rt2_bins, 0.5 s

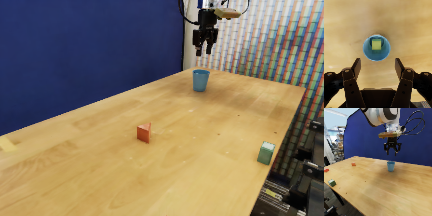R 653 -220 160, 0 -1 -100, -13 -99 1, 66. Camera 243 590 323, 55 -72 -43, -78 -62 3

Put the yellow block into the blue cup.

0 127 128 127 128 128 128 0
